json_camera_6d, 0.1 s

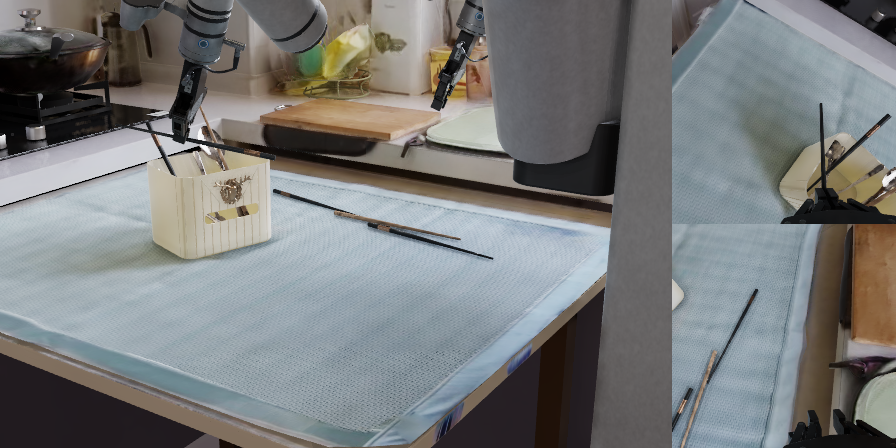R 186 -219 1706, -35 84 42, 37 -29 88, 19. L -222 -128 1370, -28 74 62, 22 -58 79, 4. Camera 511, -1 -95 -32
{"right": {"position": [0.186, -0.219, 1.706], "rotation": [-0.864, -0.459, 0.205, 0.366, -0.294, 0.883], "gripper": 0.019}, "left": {"position": [-0.222, -0.128, 1.370], "rotation": [-0.936, -0.353, 0.002, 0.220, -0.578, 0.786], "gripper": 0.004}}

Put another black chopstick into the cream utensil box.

{"right": {"position": [0.186, -0.219, 1.706], "rotation": [-0.863, -0.461, 0.205, 0.366, -0.293, 0.883], "gripper": 0.020}, "left": {"position": [-0.226, -0.153, 1.391], "rotation": [-0.888, -0.457, 0.042, 0.347, -0.609, 0.713], "gripper": 0.000}}
